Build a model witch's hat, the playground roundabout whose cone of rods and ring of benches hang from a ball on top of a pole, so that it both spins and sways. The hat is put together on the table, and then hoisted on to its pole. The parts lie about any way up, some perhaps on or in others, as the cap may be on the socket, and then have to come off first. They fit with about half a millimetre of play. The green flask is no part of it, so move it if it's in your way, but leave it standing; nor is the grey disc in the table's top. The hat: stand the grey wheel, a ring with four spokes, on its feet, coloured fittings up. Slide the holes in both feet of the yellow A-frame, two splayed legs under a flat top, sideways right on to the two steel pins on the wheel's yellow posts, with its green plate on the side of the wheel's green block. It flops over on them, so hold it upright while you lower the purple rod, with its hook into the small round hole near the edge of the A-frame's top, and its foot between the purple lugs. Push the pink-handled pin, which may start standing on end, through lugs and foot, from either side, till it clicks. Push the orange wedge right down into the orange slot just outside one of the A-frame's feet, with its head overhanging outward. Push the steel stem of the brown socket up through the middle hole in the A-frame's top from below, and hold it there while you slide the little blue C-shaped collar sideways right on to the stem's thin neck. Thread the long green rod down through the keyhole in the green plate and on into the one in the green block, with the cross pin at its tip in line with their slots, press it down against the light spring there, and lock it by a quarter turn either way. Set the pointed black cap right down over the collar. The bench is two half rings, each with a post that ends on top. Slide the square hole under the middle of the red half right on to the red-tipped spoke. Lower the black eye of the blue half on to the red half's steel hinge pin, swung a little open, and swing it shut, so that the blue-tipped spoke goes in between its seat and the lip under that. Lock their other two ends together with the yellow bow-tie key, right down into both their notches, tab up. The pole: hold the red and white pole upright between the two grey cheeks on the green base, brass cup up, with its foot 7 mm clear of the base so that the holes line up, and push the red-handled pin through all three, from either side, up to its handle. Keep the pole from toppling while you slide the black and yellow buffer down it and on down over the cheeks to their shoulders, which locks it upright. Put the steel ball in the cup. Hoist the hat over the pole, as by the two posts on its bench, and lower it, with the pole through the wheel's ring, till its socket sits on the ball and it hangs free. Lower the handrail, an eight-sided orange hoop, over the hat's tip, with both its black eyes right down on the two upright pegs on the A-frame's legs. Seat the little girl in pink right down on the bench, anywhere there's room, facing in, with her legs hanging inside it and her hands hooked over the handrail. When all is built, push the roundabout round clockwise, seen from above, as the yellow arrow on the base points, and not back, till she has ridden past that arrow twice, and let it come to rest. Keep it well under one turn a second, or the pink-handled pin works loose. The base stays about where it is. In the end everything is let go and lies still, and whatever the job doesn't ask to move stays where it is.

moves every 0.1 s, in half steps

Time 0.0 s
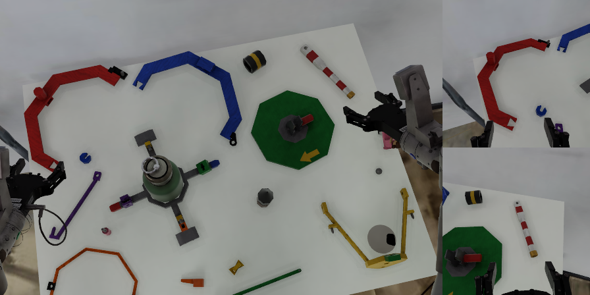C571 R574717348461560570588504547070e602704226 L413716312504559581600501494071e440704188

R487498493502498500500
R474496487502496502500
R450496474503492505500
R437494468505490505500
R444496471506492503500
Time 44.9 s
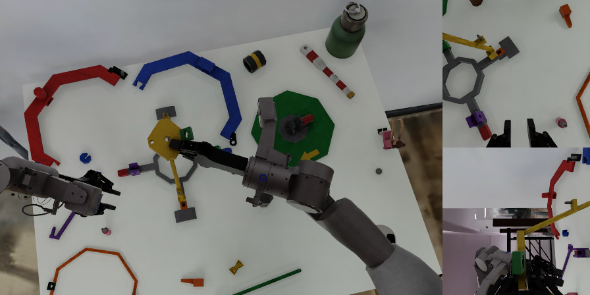C571 R478699317404500529500600500010e598704241 L447728295559580495467519408022e396657219

L480496478519556516500
L481496484520556514500
L482494486520556514500
L478496488521556516500
L480494488521556516500
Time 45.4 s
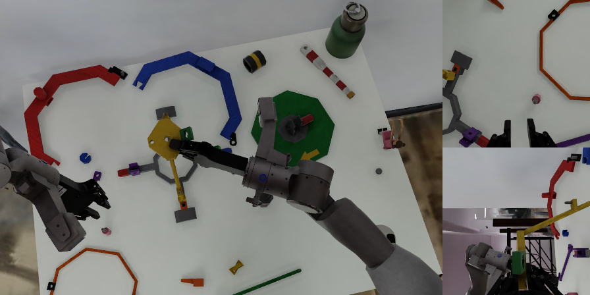C571 R478699317404500529500600500010e598704241 L442727291544589485427525436022e396652224

L482494488519556516500
L483494493519556516500
L483494495520556514500
L482494497520558514500
L482494499522558514500e503362529
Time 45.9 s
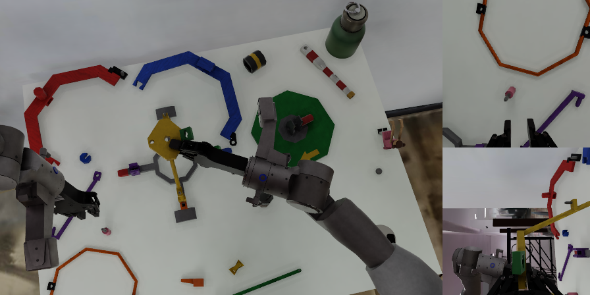C571 R478699317404500529500600500010e598704241 L437727289521597485403519488022e396647226

L481494503520558514500e511332539
L459492502521568518500e516336534
L438488517524578523500e521370528
L429486531524584525500e520404524
L436500535518574524500e523432529
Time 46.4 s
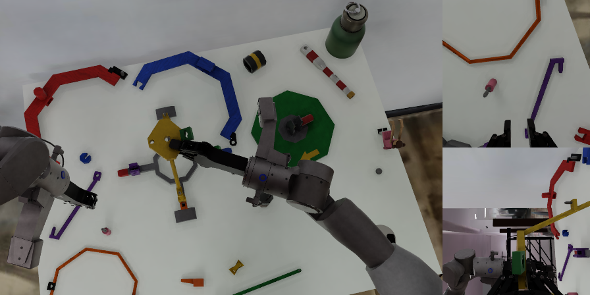C571 R478699317404500529500600500010e598704241 L432727295507600497404508527022e398628232

L449518533513562519500e524454533
L468526518506542513500e519474528
L485526503501516506500
L496514499
L498506500
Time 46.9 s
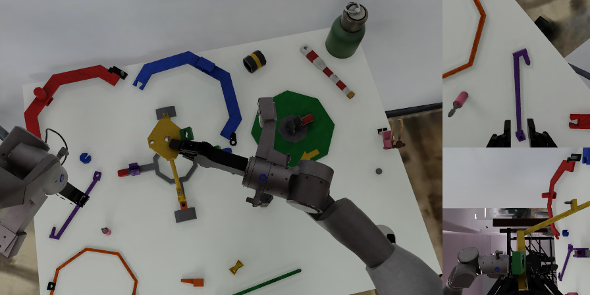C571 R478699317404500529500600500010e598704241 L427731298500600501412500548022e400624236

hold
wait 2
L500516500
L500528500
L498530498
L498524498
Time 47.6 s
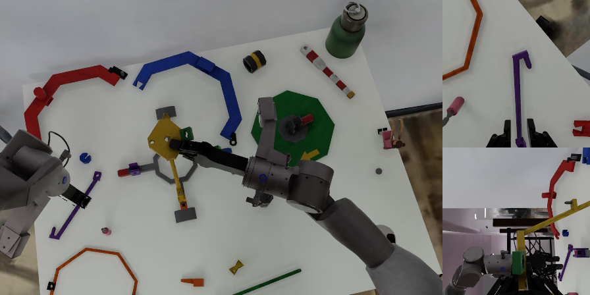C571 R478699317404500529500600500010e598704241 L427735298500600501412500548022e401626237

L500520500
L500516500
L500514500
L500514500498500500493
L500514500498500500493
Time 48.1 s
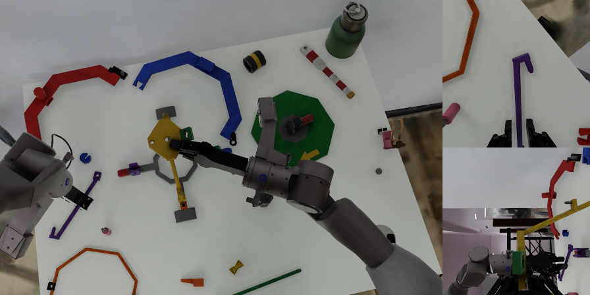C571 R478699317404500529500600500010e598704241 L427739298500600500412500548020e401627238

L500510500500500500495
L498508500
L500504500500500502484
L498502500500500502484
L500500500500500500493
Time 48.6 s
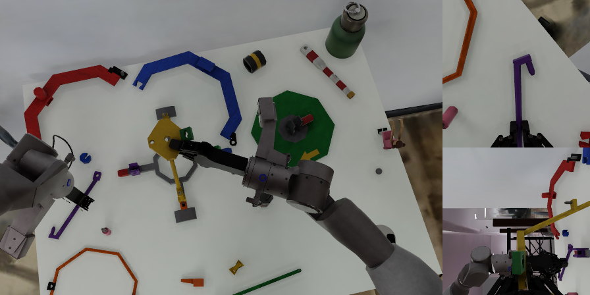C571 R478699317404500529500600500010e598704241 L427740298499600500412499548007e402628239

L500500500500500500493
L500500500500500500493
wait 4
L500482500
L500464500
L500434520508486502493
L499416536514470501493
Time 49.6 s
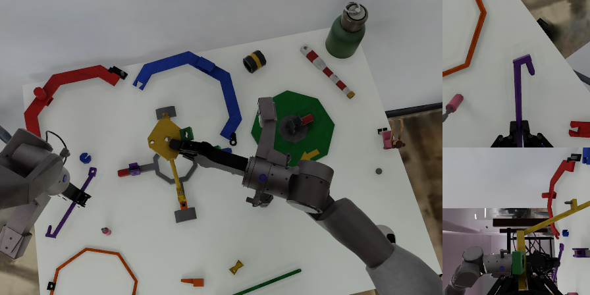C571 R478699317404500529500600500010e598704241 L426732299499600502409498541008e400625236

L496406552522458500493
L495408558524452501493
L498418553527450499493e497460475
L501428547529448497493e497462473
L502444533527448495493
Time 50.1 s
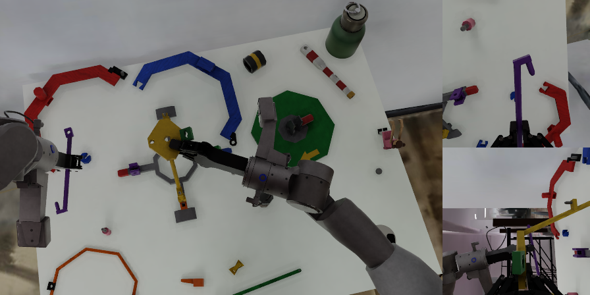C571 R478699317404500529500600500010e598704241 L426713312495597523400496495008e398620229

L507454526528448493493
L513464519529448489493
L515468517529448487493e482524464
L518474514530448483493e482530466
L524480511530450479493
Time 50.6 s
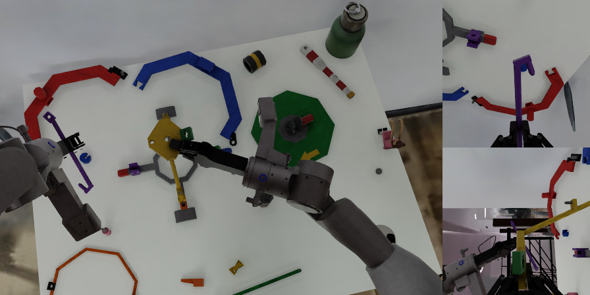C571 R478699317404500529500600500010e598704241 L428704318489590542412511453008e395622222

L523484506531452477493
L523484506531454475493
L525486507532454473493
L525488507532456471493
L526490505532458470493
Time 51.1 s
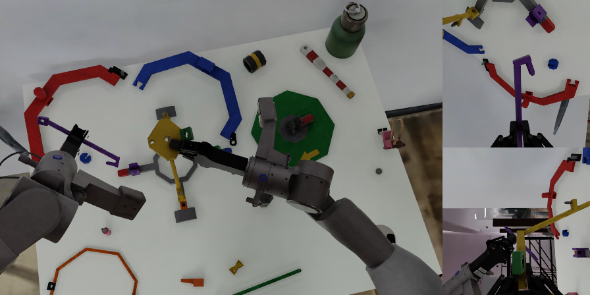C571 R478699317404500529500600500010e598704241 L433699321485576564450550429008e393628218

L524490505531460467493
L526490505531462465493
L523490506533462466493
L524492505533466464493e499562504
L528492505534468462493e502576500
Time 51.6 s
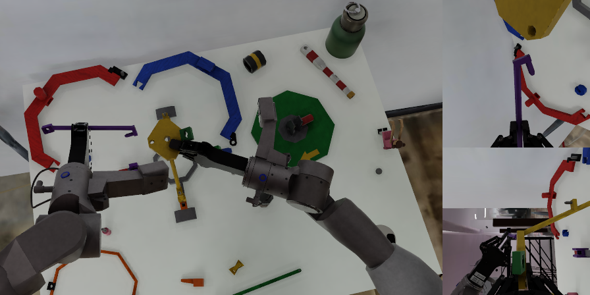C571 R478699317404500529500600500010e598704241 L438695324481558579495580440007e393639218

L524496503533470457493
L526496503533472457493
L524498503533474455493
L528502501533476453493
L527508497534476451493
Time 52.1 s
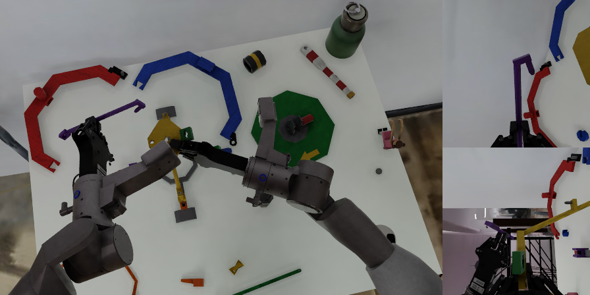C571 R478699317404500529500600500010e598704241 L443691326479540589535588469007e396660215

L525512497534478450493
L526520493534482450493
L526524491532484449493
L530540481532486449493
L533546476534488450493
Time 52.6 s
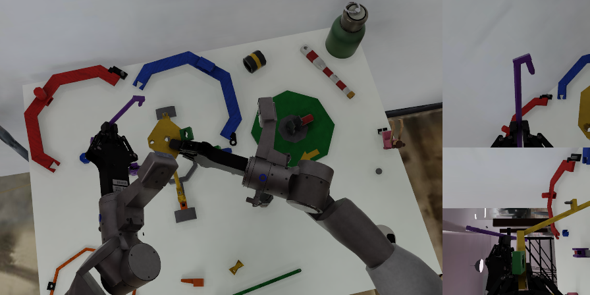C571 R478699317404500529500600500010e598704241 L451694324478514596576564508007e409684205

L539568465532492451493
L542578459530496451493
L533584466521498463493
L523576476513498476493e547536466
L510556488506500489493e535526474
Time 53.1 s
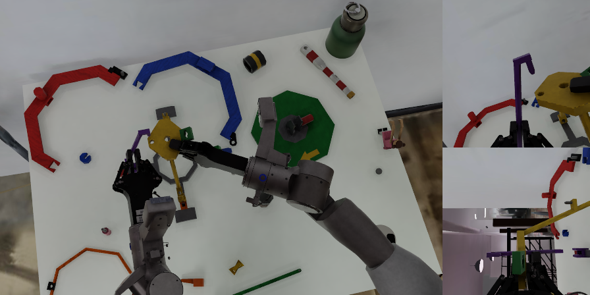C571 R478699317404500529500600500010e598704241 L458709317478500598592533521007e419694198

L501540494
L498518500
L502504502
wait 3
L502502500
hold
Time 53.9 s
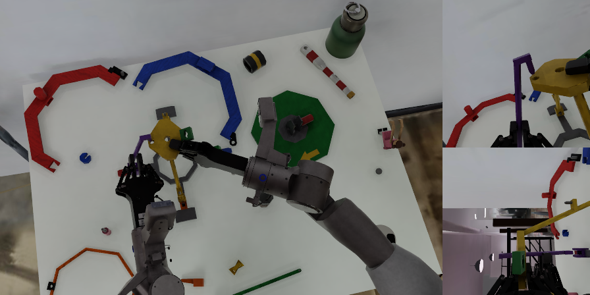C571 R478699317404500529500600500010e598704241 L458713317478500597592532521008e421695196

L502504500
L502508500
L500508500
L500506500
L500504500e510506492
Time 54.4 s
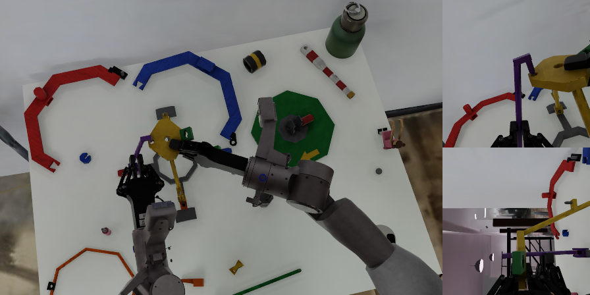C571 R478699317404500529500600500010e598704241 L458714317478500597592532521008e422696196

L502504500e510506490
L498508498
L498508498
L498506500
L500506500
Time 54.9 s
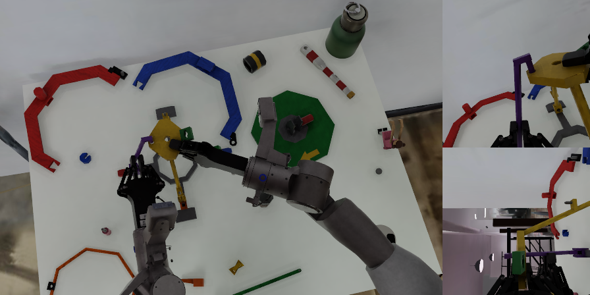C571 R478699317404500529500600500010e598704241 L459716317478500597592532521008e423697195

L500506500
L500506500
L500508498
L500512498
L500514498
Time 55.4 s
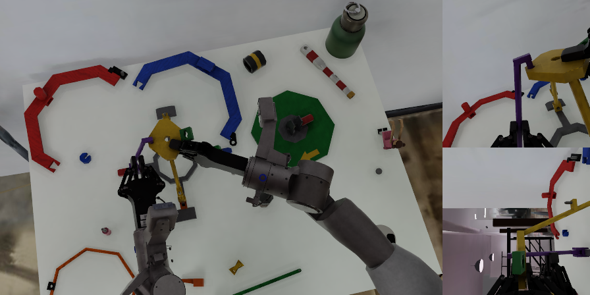C571 R478699317404500529500600500010e598704241 L459717317478500597592532521008e424697195

L500514498
L500510498
L500508498
L500506500
L500506500e508504491
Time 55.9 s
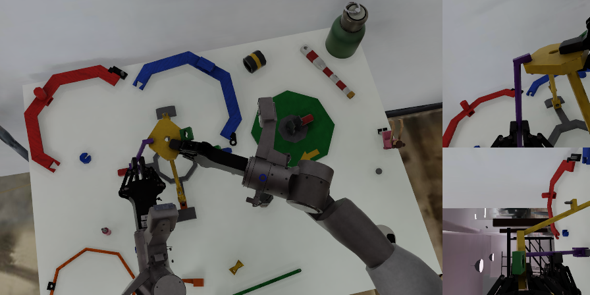C571 R478699317404500529500600500010e598704241 L459719317478500597592532521008e424697195

Le508504491
hold
hold
hold
R500500502500500500514 L498502498498500500514
R500500502500500500507 L498502498498500500508
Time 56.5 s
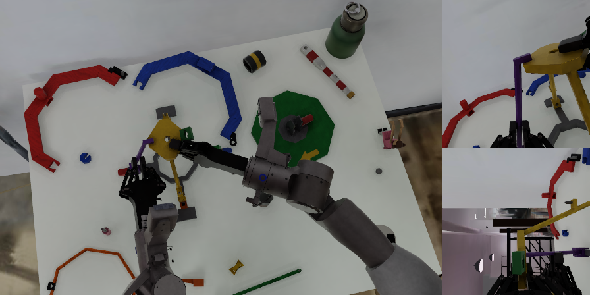C571 R478699317404500529500600500011e598704241 L459719317478500597592532521009e425698194

R500500500500500500505 L500500498500500502506
hold
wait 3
R504500499 L501500496
R509500498 L502500490
R519500496500500500505 L506500481500500500504
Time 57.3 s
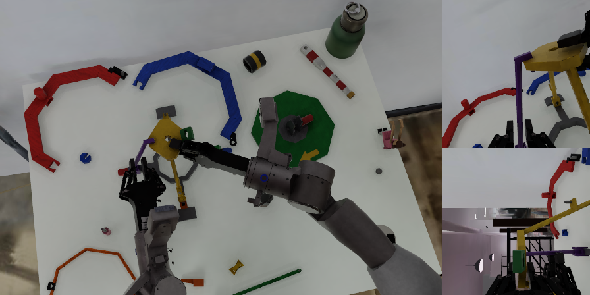C571 R479699317404500529500600500017e598703240 L459719316477500597592533521016e425698193

R526500493500500500505 L507500475
R519500496 L506500481
R517500495 L505500483
R517500495 L505500483
R517502495 L505502483
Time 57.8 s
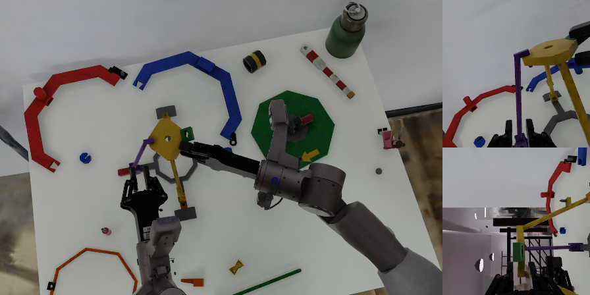C571 R483699316404500529500600500021e602702238 L460719311477500597592533521019e424697191

R515500495 L505500485e506500479
R515498495 L505498485e508500479
R515500497 L503500486
R513500496 L502500488
R509500498 L502500492
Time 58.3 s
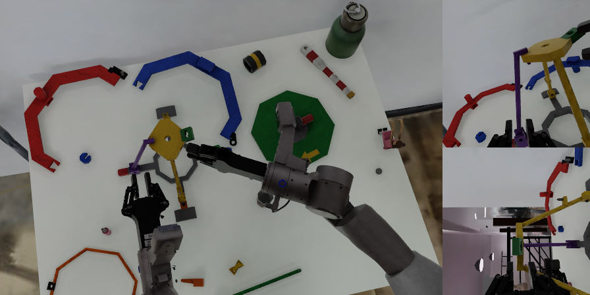C571 R486699315404500529500600500021e605702237 L461719308477500597592533521019e425697188

R504498499 L501500496
hold
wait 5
L500484500
L500470500
L485468481491510496500
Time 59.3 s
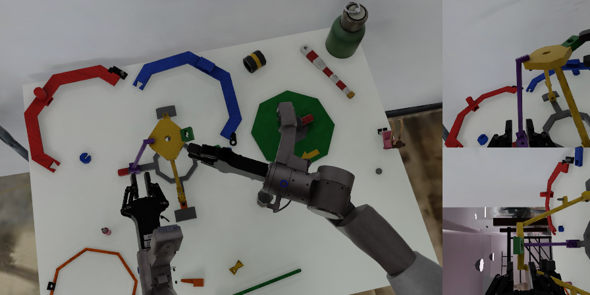C571 R487699315404500529500600500021e605701237 L461716307479502598593532519019e422693186

L471476462481520492500
L458492445475530491500
L453508436472536488500
L448516431469536490500e397316486
L450516429471536492500e417300517
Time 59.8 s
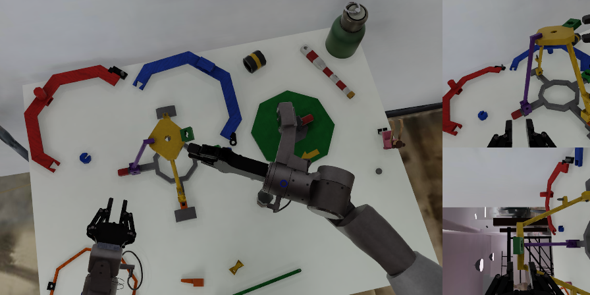C571 R487699315404500529500600500021e605701237 L451717292508526596597521486019e399660181

L450518429471538492500
L448520429469538492500
L446522431469538494500
L444524430469538494500
L459528460476528495500
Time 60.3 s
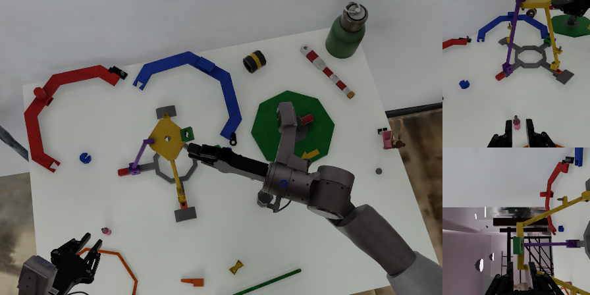C571 R487699315404500529500600500021e605701237 L441721276540545580589504454019e393620195

L478532490484518499500
L498522508494508499500
L505512517
L506506511
L501500506
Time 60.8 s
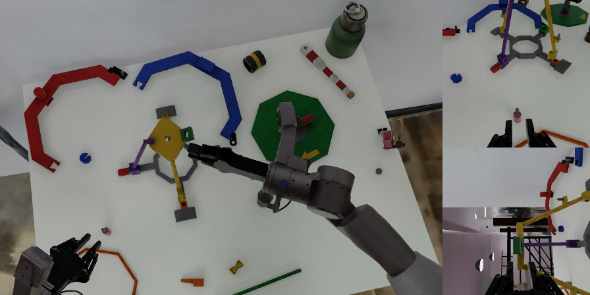C571 R487699315404500529500600500021e605701237 L439726276546550573585500447019e392622194

hold
hold
L504508511
L510514520
L512512521
L509508518
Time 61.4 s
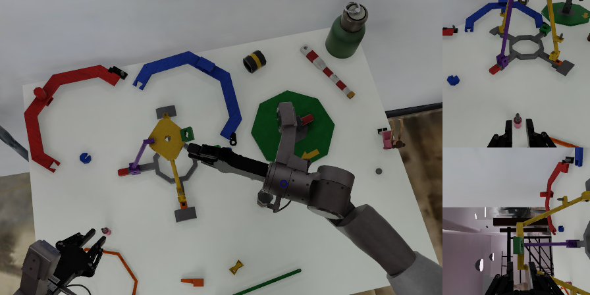C571 R487699315404500529500600500021e605701237 L441729279546550573585500447019e392627192

L507508516
L506506513
L506504511
L506506511500500500493
L506506513500500500493
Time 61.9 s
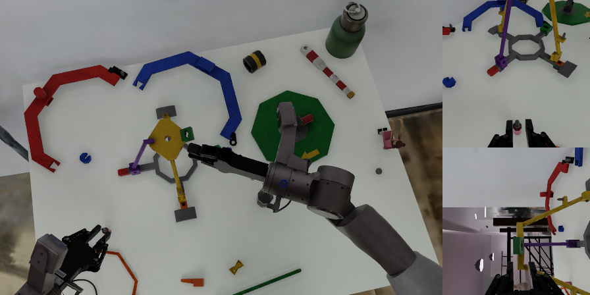C571 R487699315404500529500600500021e605701237 L443731282546551573585500447015e392632189

L502502513500498500495
L500500508
L501498504502500500487
L501498504502500500487
L499498504500500500495
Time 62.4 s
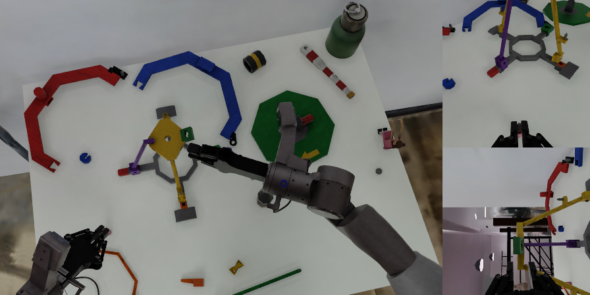C571 R487699315404500529500600500021e605701237 L443731283546551573585500447005e392634189

L499498504500500500495
L500498502500500500495
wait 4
R515500495 L500482500
R532500490 L500466500
R532508471518502493505 L517456507489504486495
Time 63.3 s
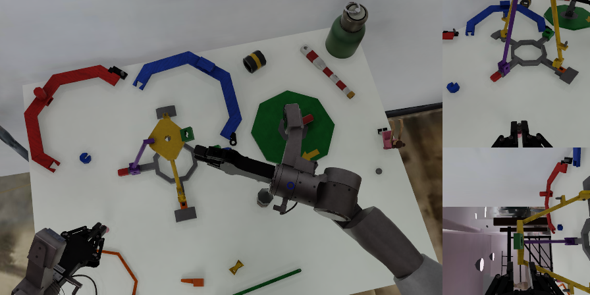C571 R491699313404500529501600503022e608700235 L444727283547551572585497447005e392630190

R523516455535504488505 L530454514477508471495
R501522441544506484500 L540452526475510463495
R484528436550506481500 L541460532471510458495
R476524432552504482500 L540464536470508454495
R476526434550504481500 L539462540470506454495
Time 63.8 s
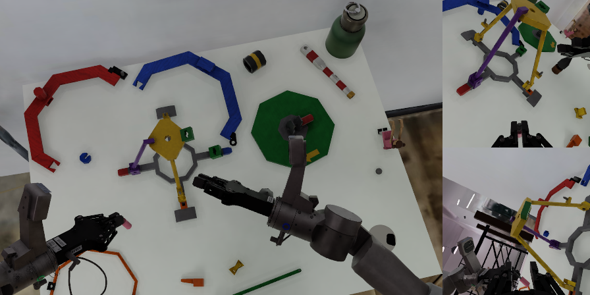C571 R490704301407501536518587545026e614698226 L455719287571548551571452448005e393639188

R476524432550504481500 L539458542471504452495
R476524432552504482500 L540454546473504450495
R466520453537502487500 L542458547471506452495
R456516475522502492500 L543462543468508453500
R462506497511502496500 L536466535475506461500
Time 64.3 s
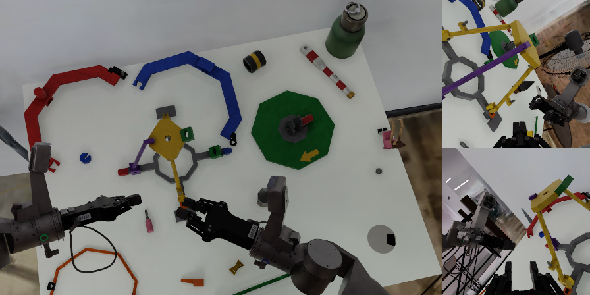C571 R482709290408500539530564571026e612698222 L465710295590527535540415465000e399670192

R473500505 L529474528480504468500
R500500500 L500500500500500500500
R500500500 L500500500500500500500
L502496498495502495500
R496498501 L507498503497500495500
